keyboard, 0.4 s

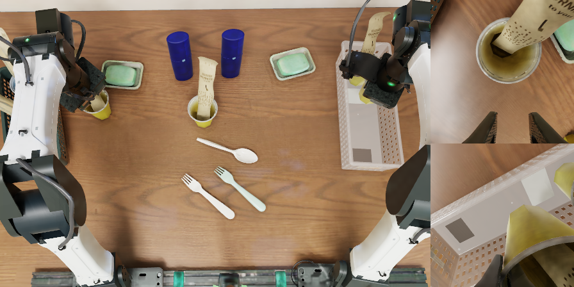R 354 733 360, 6 99 10, 50 -11 86, 5. L -285 739 361, -1 99 16, 64 -12 76, 25. Camera 900, 0 95 32, 100 0 0

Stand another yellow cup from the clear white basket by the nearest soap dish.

R> a73 f6 w8 k2 q10 x5 L> d99 s12 k3 q12 l4
